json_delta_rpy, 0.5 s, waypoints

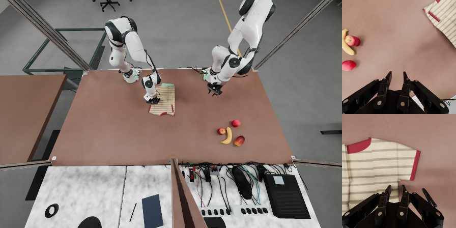R 354 -195 17, 0 -1 -100, -1 -100 1, 38. L 375 384 243, 0 0 -100, -70 -72 0, 39. Camera 877 -12 1040, -35 1 -94, 1 100 0

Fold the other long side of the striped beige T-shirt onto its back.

{"right": {"position": {"x": -0.8, "y": -0.8, "z": 1.9}, "rotation": {"roll": 0.2, "pitch": 0.1, "yaw": 0.1}}, "left": {"position": {"x": -0.5, "y": 0.6, "z": -0.2}, "rotation": {"roll": -0.1, "pitch": -0.1, "yaw": 0.6}, "grip": 0.42}}
